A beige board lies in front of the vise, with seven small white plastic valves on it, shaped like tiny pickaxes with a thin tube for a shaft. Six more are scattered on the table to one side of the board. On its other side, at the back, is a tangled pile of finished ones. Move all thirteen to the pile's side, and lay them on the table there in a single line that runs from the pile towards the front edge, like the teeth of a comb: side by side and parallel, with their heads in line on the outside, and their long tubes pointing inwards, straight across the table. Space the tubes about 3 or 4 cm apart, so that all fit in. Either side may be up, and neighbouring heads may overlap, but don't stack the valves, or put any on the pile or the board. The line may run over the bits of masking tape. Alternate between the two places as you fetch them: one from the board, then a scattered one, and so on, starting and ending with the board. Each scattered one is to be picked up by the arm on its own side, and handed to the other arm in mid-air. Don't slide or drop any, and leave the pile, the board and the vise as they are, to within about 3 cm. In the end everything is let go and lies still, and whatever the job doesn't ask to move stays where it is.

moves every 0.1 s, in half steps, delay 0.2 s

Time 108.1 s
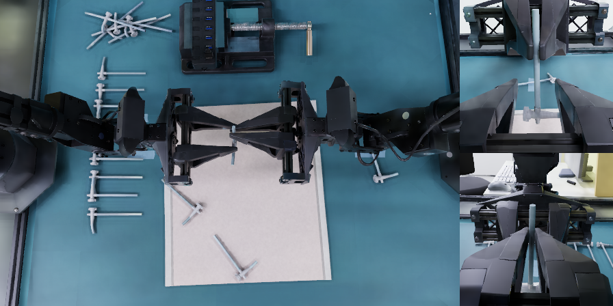C577 R493647291400497501501500600003 L496654292600499502502505400016

hold
hold
hold
hold
hold
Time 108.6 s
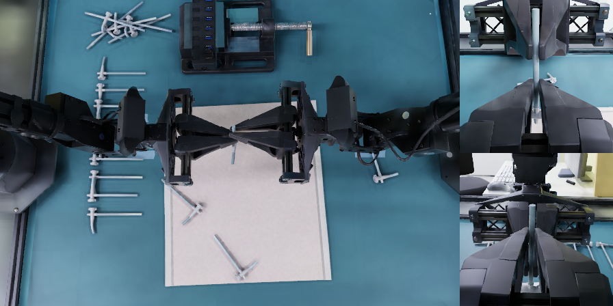C577 R493647291400497501501500600003 L496654292600499502502504400002

hold
hold
hold
hold
R501500498502500501519
R501500498502500501519
R501500498500500500513
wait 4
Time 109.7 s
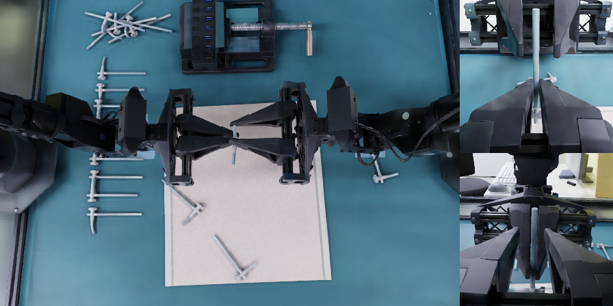C577 R493646290400496501501500600020 L496655292600499502502504400002

R515504502497500496500 L483502497501500503499
R530506501495500493500 L466504495500502504499
R564520500480500475500 L426510477491506525499
R591532498464500459500 L394516461484508544499
R609546497448506441500 L383524443481510563499
R576538499466506455500 L414524454488508550499
R582544498464508450500 L416532450486510557499
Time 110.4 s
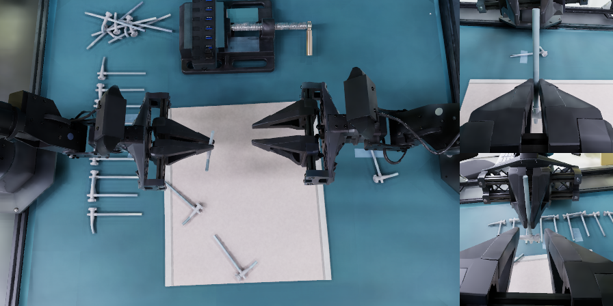C577 R503649290401513501503516599020 L484656288599517499500498400002

R557538497474506465500 L436530464491508545499
R573544500466514451500 L425530453491508557499
R553538500475512463500 L442528465494506547499
R572546499467518449500 L426526444491508564499
R584554494459526438510 L412528432496508580499
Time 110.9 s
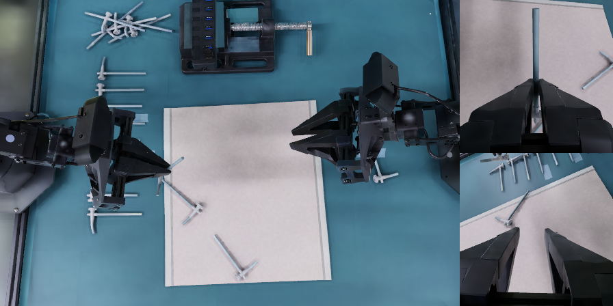C577 R518655290410543500519539590020 L467662279584553491498488401002

R568544497467524449510 L433520448501508560499
R570542505474528444505 L428520448506510563499
R583544503471538433500 L416530441512508576499
R598550500465550423500 L397542421520514591499
R599552499474556421500 L407552429526514579499
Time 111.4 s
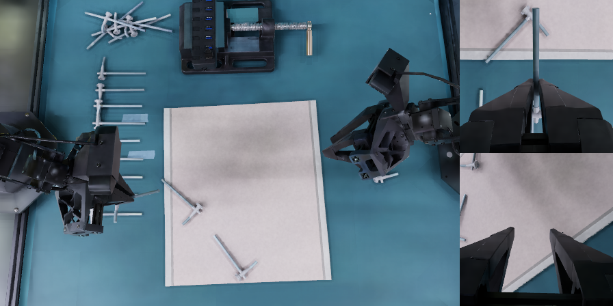C577 R535666290435576499554548569029 L450668267547587487502485401002

R599550499479558419500 L420560443529512567499
R586544498489550430500 L452572466520508539499
R573538500495544440500 L477584487511506518499
R550528501500530456500 L494582499503500506499
R533520503502520469500 L491578504
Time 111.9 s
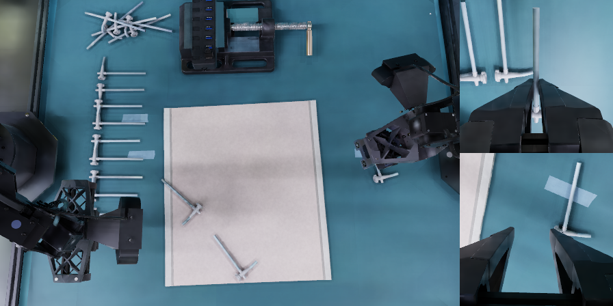C577 R556676289484599499595515528029 L434681255499600500497500400002

R515512502503510483500 L491560504
R506506501500504491500 L490548506
R502504501 L490532506
R501504503 L492524507
R501504503 L491516508
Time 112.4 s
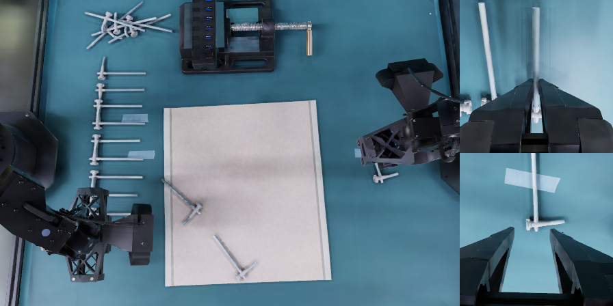C577 R562679289500600499599500516029 L434694254499600500497500400002

R503504504 L491510508
L489508508
L489508508
L489508508
L489506508
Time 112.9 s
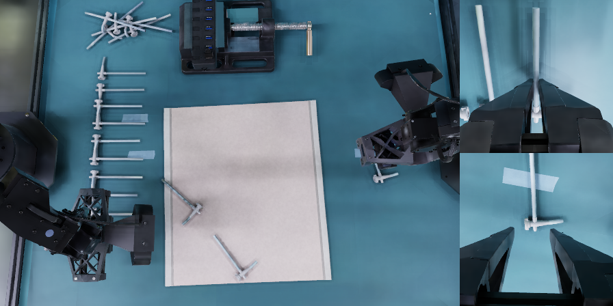C577 R562679289501600499599499516029 L434695254499600500497500400002

L493504505
L495504504
L496502503
L496502503
L496502503
L498502503
L496502503
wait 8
L499500502500500500520
L499500502500500500520
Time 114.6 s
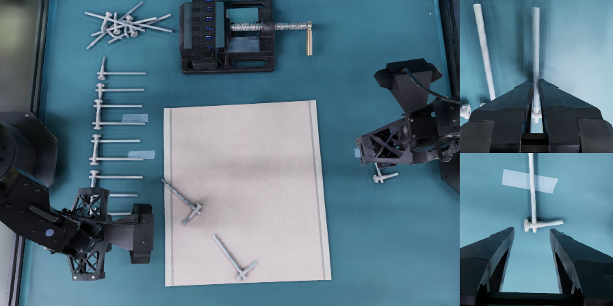C577 R562679289502600500599498516029 L433696254498600501498501400002

L503498499501500498513
L505498496
L505498496
L504498497
L503498495
